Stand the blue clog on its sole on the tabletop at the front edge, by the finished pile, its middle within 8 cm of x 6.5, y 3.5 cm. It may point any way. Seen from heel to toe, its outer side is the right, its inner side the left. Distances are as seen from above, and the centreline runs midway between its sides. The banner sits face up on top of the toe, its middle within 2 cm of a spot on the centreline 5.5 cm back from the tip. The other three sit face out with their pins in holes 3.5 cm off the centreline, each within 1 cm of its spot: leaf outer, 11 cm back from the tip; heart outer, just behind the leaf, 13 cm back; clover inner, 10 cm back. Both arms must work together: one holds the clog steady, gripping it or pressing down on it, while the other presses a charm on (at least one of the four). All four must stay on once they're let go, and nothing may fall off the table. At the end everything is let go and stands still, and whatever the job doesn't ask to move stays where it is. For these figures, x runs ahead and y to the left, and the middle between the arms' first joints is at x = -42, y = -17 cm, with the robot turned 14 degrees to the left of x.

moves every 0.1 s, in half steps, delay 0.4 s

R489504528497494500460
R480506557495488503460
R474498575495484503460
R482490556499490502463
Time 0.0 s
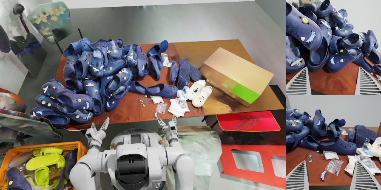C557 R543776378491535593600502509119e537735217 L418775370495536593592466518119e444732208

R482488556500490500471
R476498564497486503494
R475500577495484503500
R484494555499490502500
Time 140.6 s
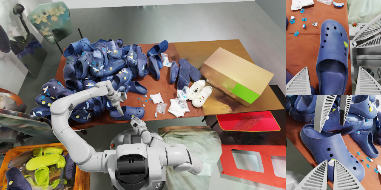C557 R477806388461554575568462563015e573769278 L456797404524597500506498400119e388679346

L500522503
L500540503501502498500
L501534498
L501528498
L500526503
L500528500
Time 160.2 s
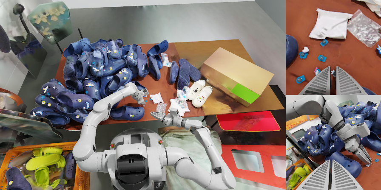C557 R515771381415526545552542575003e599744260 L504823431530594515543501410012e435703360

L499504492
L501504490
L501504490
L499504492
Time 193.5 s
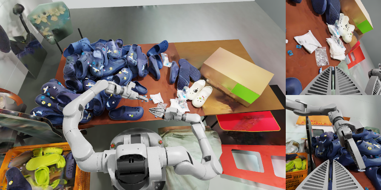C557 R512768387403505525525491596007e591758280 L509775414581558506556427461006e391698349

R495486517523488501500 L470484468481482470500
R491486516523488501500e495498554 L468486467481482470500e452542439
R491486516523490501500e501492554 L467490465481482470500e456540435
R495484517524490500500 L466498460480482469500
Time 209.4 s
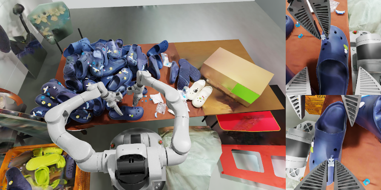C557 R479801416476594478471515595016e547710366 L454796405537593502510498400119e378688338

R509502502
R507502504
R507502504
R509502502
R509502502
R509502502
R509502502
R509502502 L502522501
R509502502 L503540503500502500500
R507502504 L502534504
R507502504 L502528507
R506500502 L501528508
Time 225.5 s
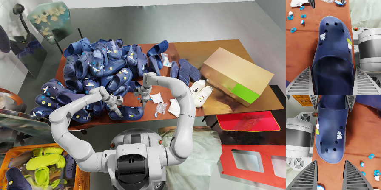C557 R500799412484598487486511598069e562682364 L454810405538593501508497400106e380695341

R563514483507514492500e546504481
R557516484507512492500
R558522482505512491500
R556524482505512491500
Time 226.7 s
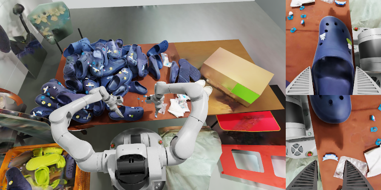C557 R529810404497600499507502600069e579681357 L454810405538593501508497400106e380695341

R498512499
R499512502
R499512502
R502512501
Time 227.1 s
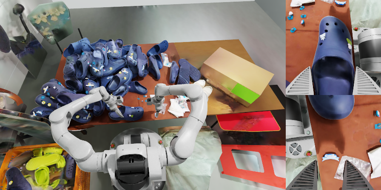C557 R530814404498600499507501600069e579684357 L454810405538593501508497400106e380695341

R502508501
R502504501
hold
hold
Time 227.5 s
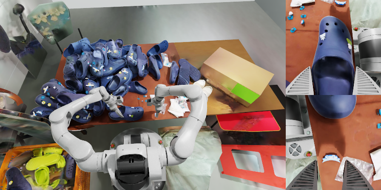C557 R530816403498600499507501600069e579685357 L454810405538593501508497400106e380695341

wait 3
R500504500500500500496
R498508499
R498510499
R498510499
R498512499
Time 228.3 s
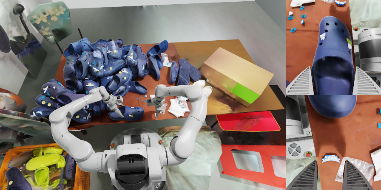C557 R530817403498600499507501600068e580686357 L454810405538593501508497400106e380695341

R497510500
R497510500
R497510500501498498500
R497510500
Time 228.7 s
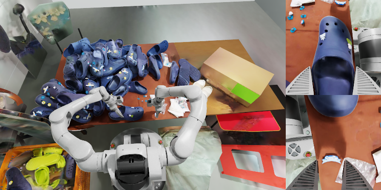C557 R531819403498600499508501600065e579687358 L454810405538593501508497400106e380695341

R497510500
R497510500
R499510502
R496508502
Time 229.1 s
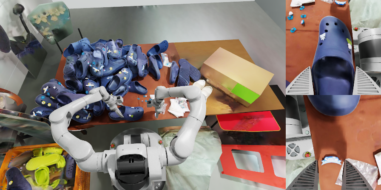C557 R531821403498600500507500600065e579688358 L454810405538593501508497400106e380695341

R496506502
R497504503
R497504503
R496502502
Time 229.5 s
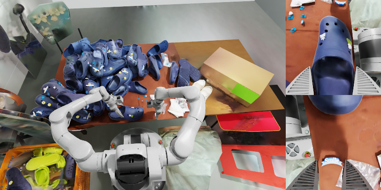C557 R531823403498600500507500600065e579690358 L454810405538593501508497400106e380695341

R496500502
R496498502
R496498502
R496498502
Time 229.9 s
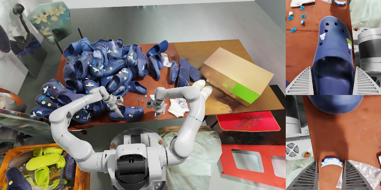C557 R531824403498600500507500600065e578690358 L454810405538593501508497400106e380695341

R496498502
R496498502
hold
hold
R499500504
R499500504
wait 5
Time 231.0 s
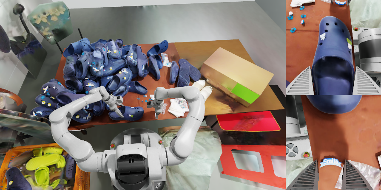C557 R531824404499600500507500600065e578691359 L454810405538593501508497400106e380695341

hold
hold
hold
R500500497
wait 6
R502500501500500500495
R502500501500500500495
R502498501500500500495
R502500501500500500495
R502500501500500500495
R502500501500500500495
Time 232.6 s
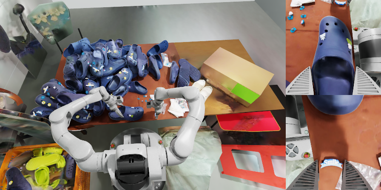C557 R530824403498600500507500600060e578691359 L454810405538593501508497400106e380695341

R502500501500500500495
R502500501500500500495
R502500501500500500495
R502500501500500500507
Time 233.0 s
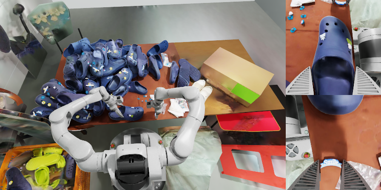C557 R530824403498600500507500600055e578691359 L454810405538593501508497400106e380695341

hold
hold
hold
R501456498500500500490
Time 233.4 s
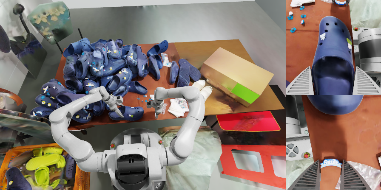C557 R530824403498600500507500600054e578690358 L454810405538593501508497400106e380695341

R501412498
R502386504
R502384501
R486392501503498500490e512450484
R470396500506494500490e502458489
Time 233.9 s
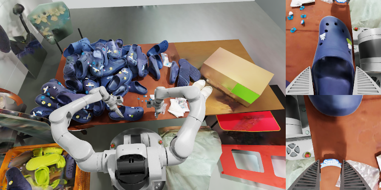C557 R530817403498600499506501600054e579686357 L454810405538593501508497400106e380695341

R448432502510490498490
R435466501513486498490
R429486493513484498490
R429496490510484498490
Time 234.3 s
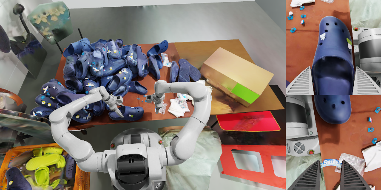C557 R527796403498600501504499600054e580676355 L454810405538593501508497400106e380695341

R427502486510484498490
R427506486510484498490
R430512486511484496490e451520526
R431518490511482496490
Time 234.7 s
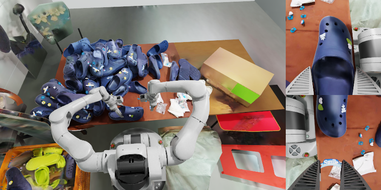C557 R514790405498599510494489599054e575673357 L454810405538593501508497400106e380695341

R439524484508484497490
R460516488505490497490
R480526490504492498490
R490532496504492498490
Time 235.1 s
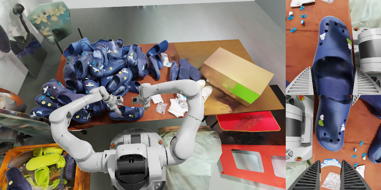C557 R501790405498598519485481597054e567674361 L454810405538593501508497400106e380695341

R493534496504490498490e489508504
R495532496504492498490
R494522498504494498490
R497520495
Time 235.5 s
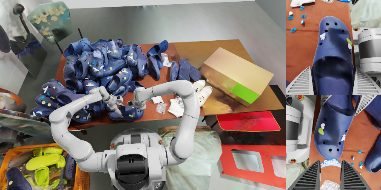C557 R494795405497597524477476594054e561678364 L454810405538593501508497400106e380695341

R501520493501496498490
R501518496
R498516496501496498490
R498516496e493498502
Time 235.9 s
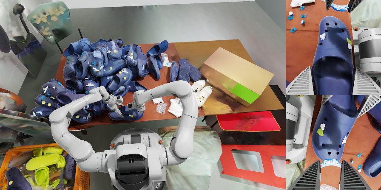C557 R492799405497596527473473592054e560679364 L454810405538593501508497400106e380695341

R498514496501496498490e494496500
R500506497
hold
hold
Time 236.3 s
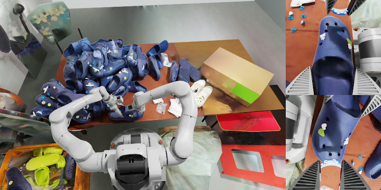C557 R492801405497596528471472592054e559681365 L454810405538593501508497400106e380695341

hold
R498504499
R493508499
R493510499
R493512496
R493512496
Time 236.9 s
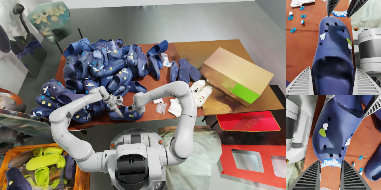C557 R492803405497596529470472591054e558681365 L454810405538593501508497400106e380695341

R493512496
R491512498
R491512498
R491510498
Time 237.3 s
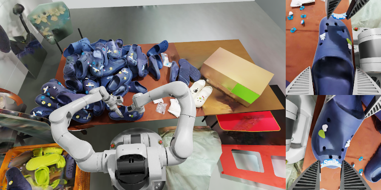C557 R491804405497596529469472591054e557682365 L454810405538593501508497400106e380695341

R493510499
R494510500
R496510502
R496508502
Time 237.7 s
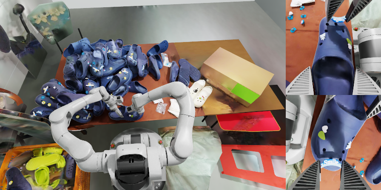C557 R490806405497596529469472591054e556683366 L454810405538593501508497400106e380695341

R498506499
R500504497
R500504497
R500504497
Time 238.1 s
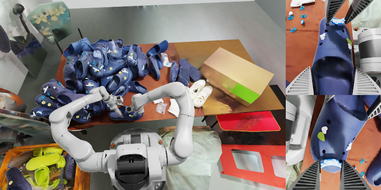C557 R490808406497596529470472591054e555684366 L454810405538593501508497400106e380695341

R500504497
hold
hold
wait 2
R502500501
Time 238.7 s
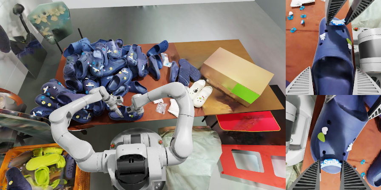C557 R489808406497596529469472591054e555685366 L454810405538593501508497400106e380695341

R502502501
R502504501
R502504501
R503504503
R503504503
R502502501
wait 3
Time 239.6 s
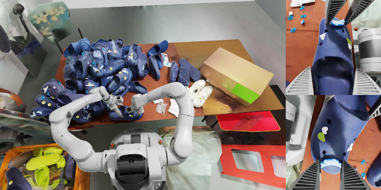C557 R490809406497596529470472591054e555685366 L454810405538593501508497400106e380695341

R499502502
hold
R500504500
hold
R500504500
hold
R500504500
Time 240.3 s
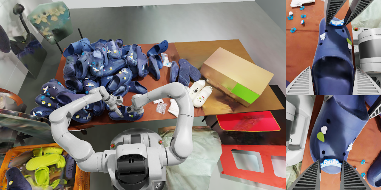C557 R490809406497596529470472591054e555685366 L454810405538593501508497400106e380695341

R500504500
R500506500
R502506501
R502504501
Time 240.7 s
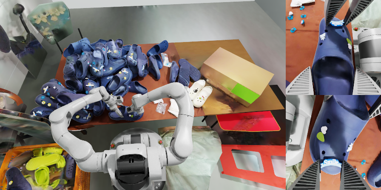C557 R490810406497596529470472591054e555686366 L454810405538593501508497400106e380695341

R502504501
R500504503
R500500500
hold
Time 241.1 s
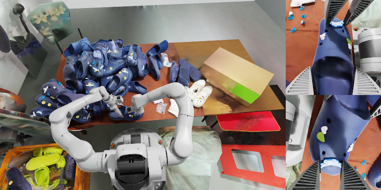C557 R490810406497596528470472591054e555686366 L454810405538593501508497400106e380695341

R500498500
R501496498
hold
hold
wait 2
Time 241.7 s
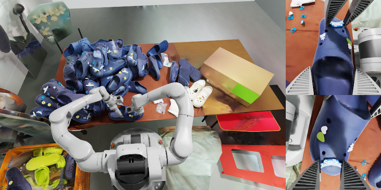C557 R490810406497596528470472591054e555686366 L454810405538593501508497400106e380695341

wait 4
R500500500500500500514
R500500500500500500509
R500500500500500500506
hold
hold
